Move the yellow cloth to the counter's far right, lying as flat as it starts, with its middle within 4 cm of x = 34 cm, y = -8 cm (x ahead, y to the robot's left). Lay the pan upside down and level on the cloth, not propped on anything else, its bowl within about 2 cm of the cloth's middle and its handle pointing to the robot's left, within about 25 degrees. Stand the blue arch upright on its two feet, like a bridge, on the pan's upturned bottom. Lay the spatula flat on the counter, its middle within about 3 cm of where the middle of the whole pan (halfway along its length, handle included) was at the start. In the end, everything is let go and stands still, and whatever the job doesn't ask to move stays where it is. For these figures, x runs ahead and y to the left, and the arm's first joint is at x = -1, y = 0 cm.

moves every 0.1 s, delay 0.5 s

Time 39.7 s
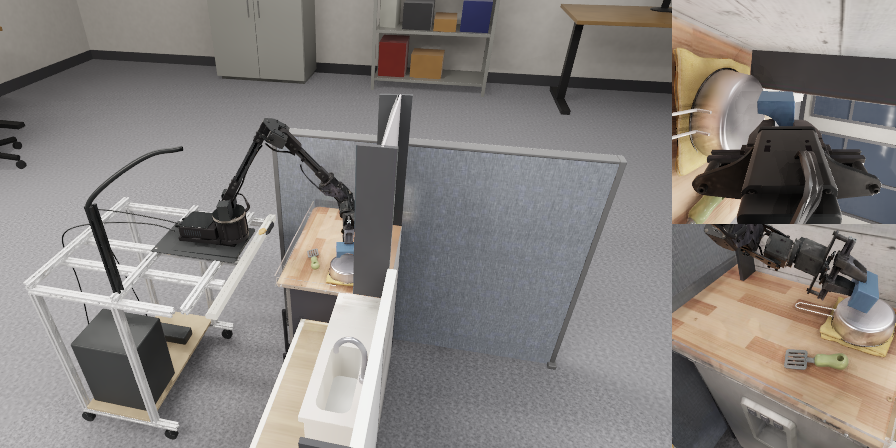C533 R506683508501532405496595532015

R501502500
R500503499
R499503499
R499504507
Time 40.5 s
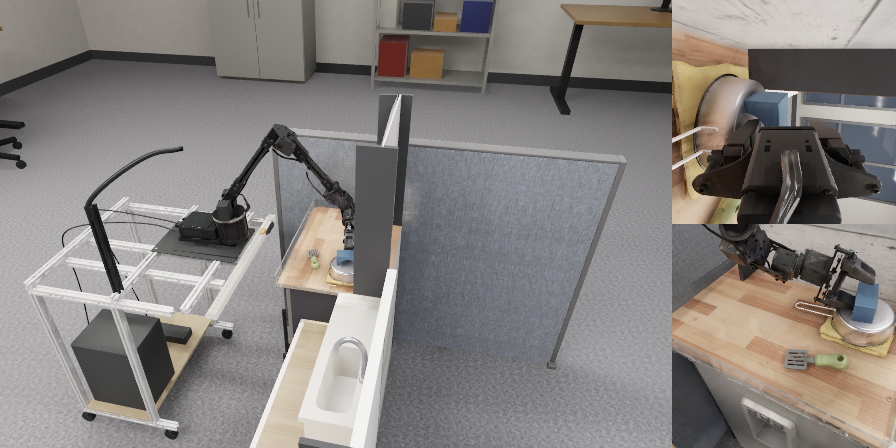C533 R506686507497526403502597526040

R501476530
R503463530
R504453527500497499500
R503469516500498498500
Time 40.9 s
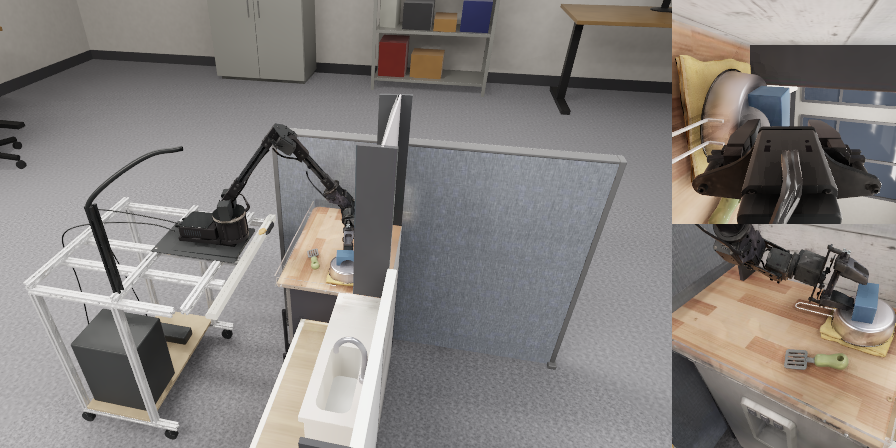C533 R505686511496526403501597526040

R501489506
R500501502
R500502502
R500502501
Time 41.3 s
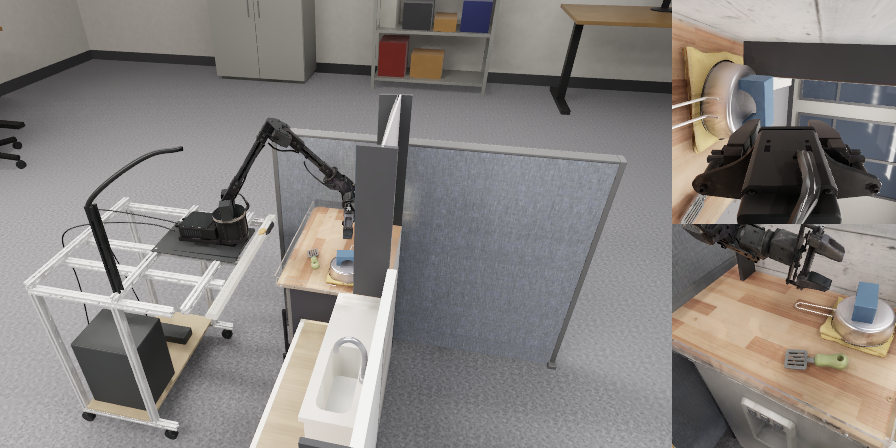C533 R505676519495525403499597525040

R500502501
R500502501
R499502501
R500502501
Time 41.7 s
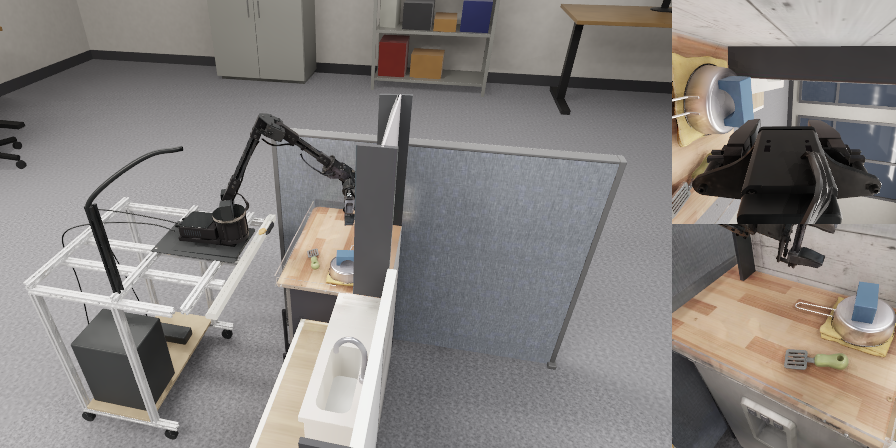C533 R506669522497525403501597525040

R500502501
R500502501
R500502502
hold
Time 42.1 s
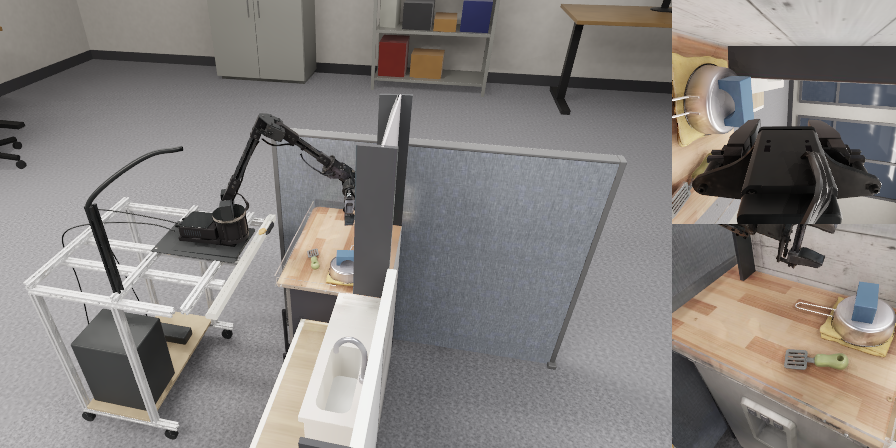C533 R506669522497525403501597525040

R500502501
hold
hold
hold
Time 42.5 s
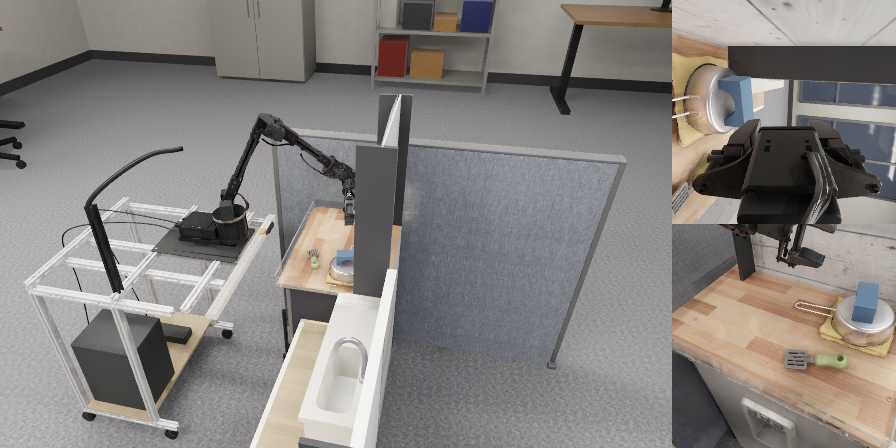C533 R506670522497525403501597525040

hold
hold
hold
hold
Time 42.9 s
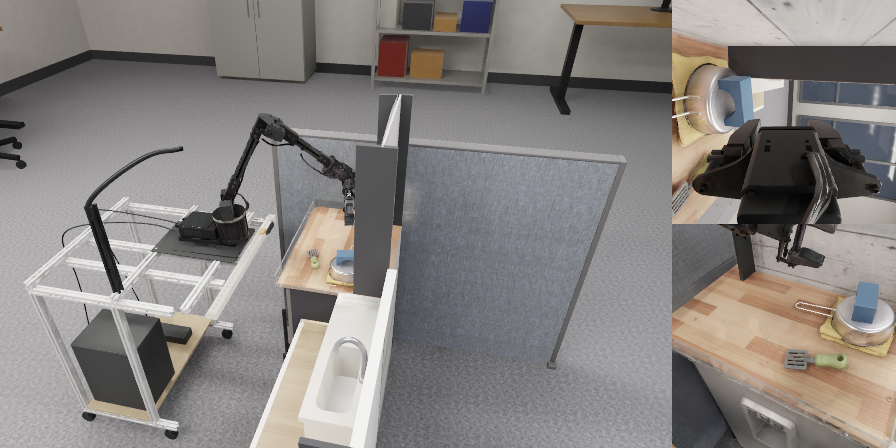C533 R506670522497525403501597525040

done
